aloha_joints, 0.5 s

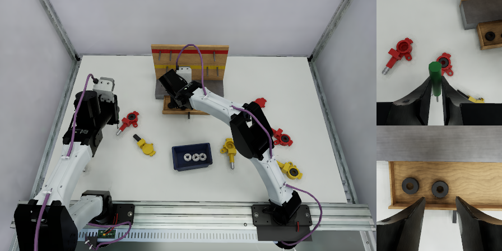R joints 45 134 112 -36 28 35, 438 42 63, 67 0 -74, 2 -100 1, 44. L joints -2 58 39 -9 6 3, 330 279 175, 88 -13 -47, -15 -99 -1, 15. Camera -174 16 938, 50 0 -87, 1 -100 0
[-0.034, 1.009, 0.684, -0.153, 0.102, 0.058, 0.16, 0.779, 2.334, 1.962, -0.623, 0.481, 0.617, 0.49]

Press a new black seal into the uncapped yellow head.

[-0.034, 1.009, 0.684, -0.153, 0.102, 0.058, 0.00, 0.780, 2.346, 1.960, -0.584, 0.518, 0.626, 0.49]
